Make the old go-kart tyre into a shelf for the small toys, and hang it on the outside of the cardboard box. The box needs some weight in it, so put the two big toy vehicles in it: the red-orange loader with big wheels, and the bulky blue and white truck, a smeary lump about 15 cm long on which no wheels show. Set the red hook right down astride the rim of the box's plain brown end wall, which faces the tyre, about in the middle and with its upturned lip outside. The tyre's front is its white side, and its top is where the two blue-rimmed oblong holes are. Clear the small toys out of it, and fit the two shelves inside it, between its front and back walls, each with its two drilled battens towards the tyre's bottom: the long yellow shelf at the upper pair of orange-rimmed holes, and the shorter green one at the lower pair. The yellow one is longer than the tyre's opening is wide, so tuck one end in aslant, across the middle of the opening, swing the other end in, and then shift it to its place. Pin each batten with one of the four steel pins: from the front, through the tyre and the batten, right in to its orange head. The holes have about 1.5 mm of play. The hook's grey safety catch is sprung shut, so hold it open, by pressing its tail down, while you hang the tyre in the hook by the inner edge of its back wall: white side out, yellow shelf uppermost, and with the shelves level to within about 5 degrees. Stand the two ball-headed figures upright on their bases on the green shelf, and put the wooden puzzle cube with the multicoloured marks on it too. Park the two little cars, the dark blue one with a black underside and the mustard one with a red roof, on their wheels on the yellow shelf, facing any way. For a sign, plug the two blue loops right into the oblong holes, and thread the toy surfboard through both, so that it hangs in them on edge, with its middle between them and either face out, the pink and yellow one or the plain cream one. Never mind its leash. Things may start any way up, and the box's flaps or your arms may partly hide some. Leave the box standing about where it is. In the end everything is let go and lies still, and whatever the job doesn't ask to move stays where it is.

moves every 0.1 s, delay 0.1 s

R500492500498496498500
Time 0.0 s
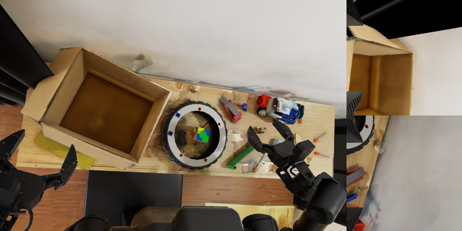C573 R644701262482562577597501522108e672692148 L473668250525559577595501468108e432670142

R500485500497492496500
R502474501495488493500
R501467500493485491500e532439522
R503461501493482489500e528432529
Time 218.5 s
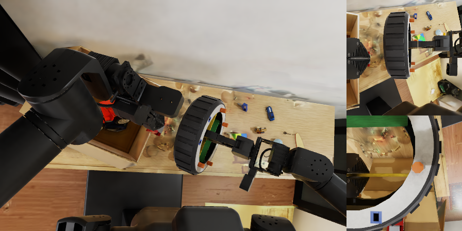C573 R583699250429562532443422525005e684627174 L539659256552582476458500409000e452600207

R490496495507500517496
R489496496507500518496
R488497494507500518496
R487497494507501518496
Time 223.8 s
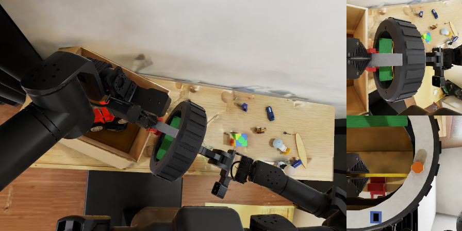C573 R565695243409500542500400500005e688657175 L536672257553582477458501409000e448605211

R487501506 L499503500
R487500507 L499503500
R487500507 L499503500
R487499507 L499503500
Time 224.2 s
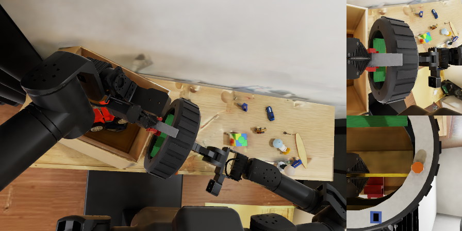C573 R560696246409500542500400501005e687666177 L536672257553582477458501409000e448605211

R487499506 L499503500
R489499506 L499503500
R491500505 L499503500
R492501504 L499503500
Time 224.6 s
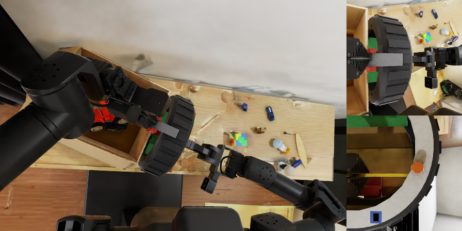C573 R555695248409500542500400500005e685672178 L536672257553582476458501409000e448605211

R493501503 L499503500
R496501501 L499503500
L499503500
R499504500 L499503500
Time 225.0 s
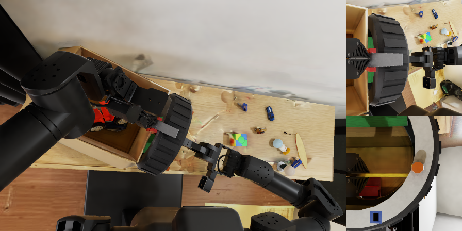C573 R553695249409500542501400500005e683676179 L536672257553582476458501409000e448605211

R499507500 L499503500
R499508500 L499503500
R499508499 L499503500
R499505499 L498503500
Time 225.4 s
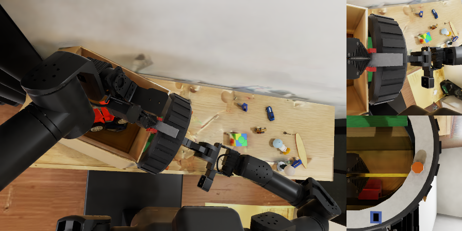C573 R553697249409500542500400500005e683677179 L536672257553582476458501409000e448605211

R499505499 L498503500
R499505499 L499503500
R499506498 L499503500
R499506498 L499503500
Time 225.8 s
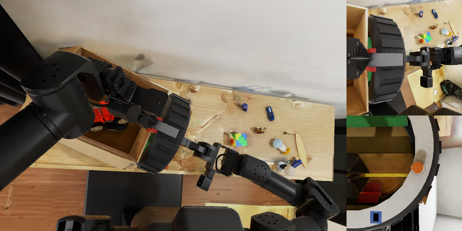C573 R553699249409500542500400500005e683678179 L536672257553582476458501409000e448605211

R499506499 L499502500
R499505499 L499502500
R500505499 L499502500
R500505499 L499502500
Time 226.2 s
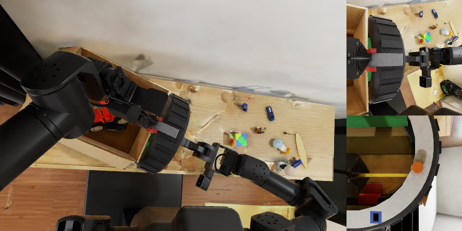C573 R553700249409499542501400499005e682679179 L536672257553582476458501409000e448605211

R500505499 L499502500
R500505499 L499502500
R500504499 L499502500
R500504499 L499502500
R500504499
R500504499
R500504499
R500503499
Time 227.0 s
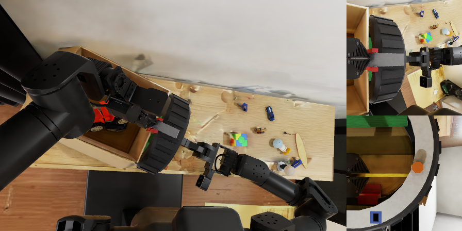C573 R553700249409499542501400500005e682679179 L536672257552582476458500409000e448605211

R500503500
R500502500
R500502500
R500502500
R500502500
R500502500
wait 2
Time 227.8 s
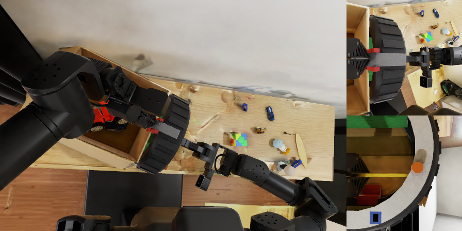C573 R553701249409499542501400500005e682679179 L536673257552582476458500409000e448605211

L498494501
L496490501
L497486502
L498485502
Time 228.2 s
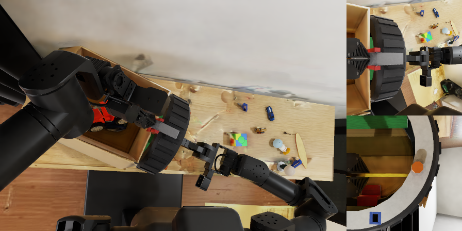C573 R553701249409500542500400500005e682679179 L535671257552582476458500409000e448604210

L500484501
L502484501
L505484499
L506485498
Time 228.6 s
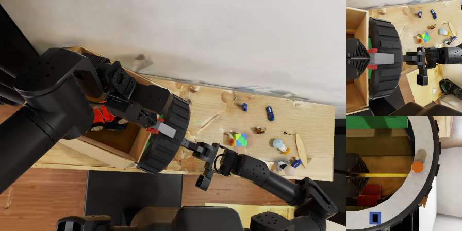C573 R553701249409500542500400500005e682679179 L535665257552582476458499409000e449603209

L511479496
L515472494
R500500500499500500522 L510481497
R500500500499500500522 L503492500e500501501
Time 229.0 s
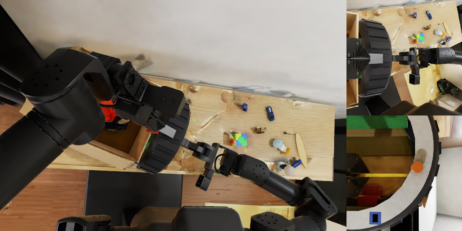C573 R553701249409500542500400500006e682679179 L540657255552582476458500409000e452599207

R500500500500500500518 L500498501
R500500500500500500508
hold
hold
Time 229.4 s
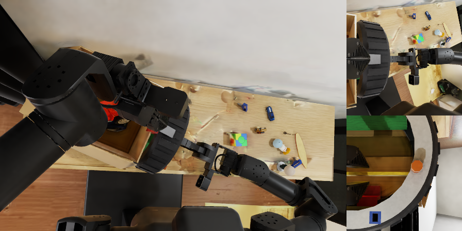C573 R553701249409500541500400500025e682679179 L540657255552582476458500409000e452600207

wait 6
R507500497
R513500494
R516500492
R516500492
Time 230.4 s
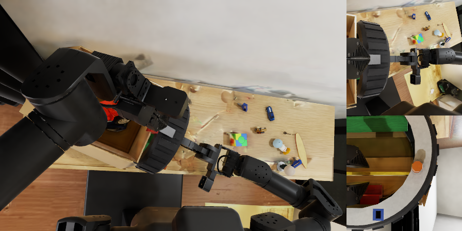C573 R555701248409500542500400501026e684676178 L540656255552582476458500409000e452600208

R517501492
R517501491
R523501488
R529500485
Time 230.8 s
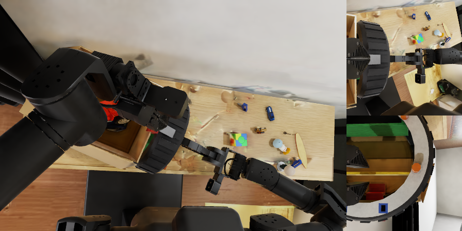C573 R562701245409500542501400500026e686666176 L540656255552582476458500409000e452600208

R529503485
R516503491
R512503492
R514500491
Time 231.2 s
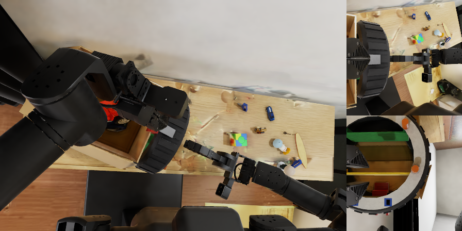C573 R573701240409500542500400500026e688651175 L540656255552582476458500409000e452600208

R515502492
R512502493
R510502494
R507501495
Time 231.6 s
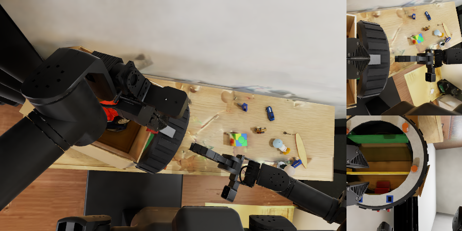C573 R578701238409500542501400500026e688645174 L540656255552582476458500409000e452600208

R506501496
R505501497
R505501497
R505501497
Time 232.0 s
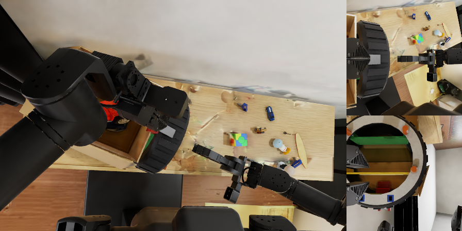C573 R581701237409500542500400501026e688642174 L540656255552582476458500409000e452600208

R505501497
R503501497
R501501498
hold
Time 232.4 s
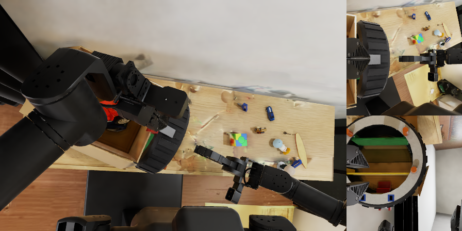C573 R582701236409500542500400501026e687640174 L540656255552582476458500409000e452600207

hold
hold
R509502499497503500540 L482501496500492499540
R517504500494505499540 L464501492500485498540
R528508500489508497534 L456501490500482498540
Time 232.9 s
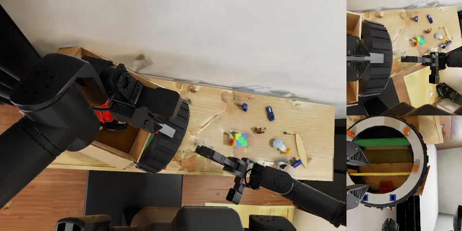C573 R585702236410501544500400503045e687637174 L535657254554581480465500406016e447602203

R535509500485511496516 L457501490500482498540
R547513500481514495507 L457501490501482498540
R555515500478516494500 L458500490501482498540e464552468
R560516500477518493500e474450508 L458500490501483498540e468560474
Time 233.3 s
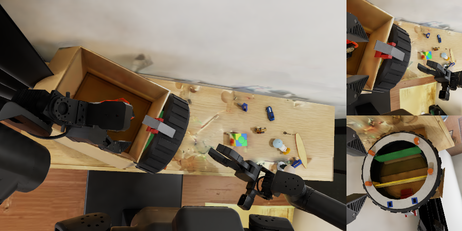C573 R601706237420518557498404527070e682621173 L516658251559580495492500400068e432616186

R560515500477518493500e473455512 L460499489501483497533
R560517499476517493500 L459499489501482497521
R560517499477517493500 L458499489502483497510
R560516499477517493500 L456500491501482498500
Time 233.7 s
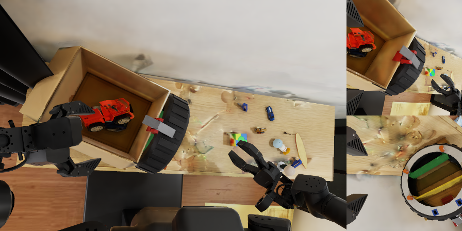C573 R622711237436542565501416555070e672605176 L501658247561579509515499401105e423634176

R560515499477517494500 L456501491500481498500
R561515500477517494500 L475501494500489498500
R561516499477517493500 L494501497500497499500
R560515498477517493500 L501501498
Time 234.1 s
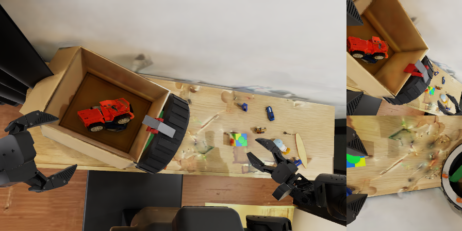C573 R650718238460570559515442580070e662597187 L486658244559577523537500407108e427635156

R559515498477517494500
R560516497476517493500
R560516496476516493500
R559516496476516494500
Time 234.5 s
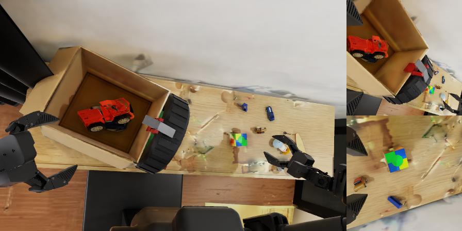C573 R672723238478588543531465588070e655597202 L486658244560577523537499407108e427636156

R560516496476517494500
R551513496479514494500
R542511496483511495500e499514514
R528508499488508497500e504508504
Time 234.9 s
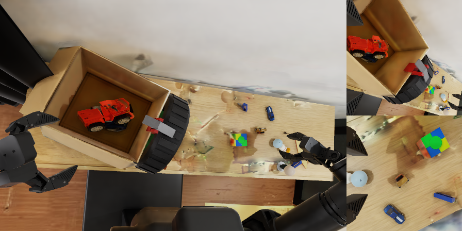C573 R698729237494599512552493585070e649606219 L486658244559577523537500407108e427636156

R518506503493505498500
R509504502496503499500
R505503500
R502501500
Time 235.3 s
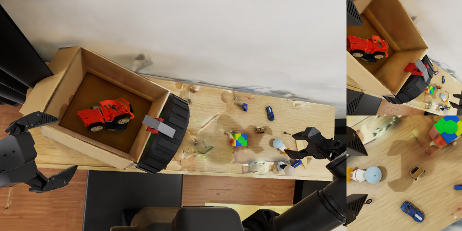C573 R705731237497600502558500581070e650608221 L486658244559577523537500407108e427636156

hold
hold
hold
R499516500499500501500
R500531500497501502500
